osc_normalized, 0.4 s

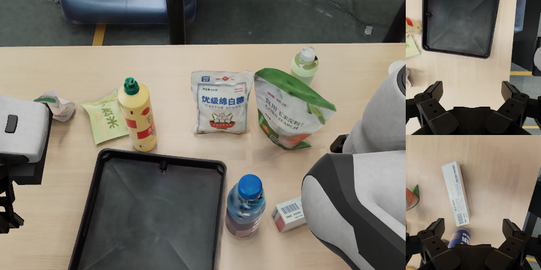R 363 -228 215, 2 -1 -100, -99 -16 -2, 85. L 336 255 319, 1 -1 -100, -100 -1 -1, 85. Camera 104 2 905, 48 0 -88, 0 -100 0

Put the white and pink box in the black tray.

[0.107, 0.086, -0.305, 0.005, -0.005, 0.133, -1.00, 0.000, 0.000, 0.000, 0.000, 0.000, 0.000, -1.00]
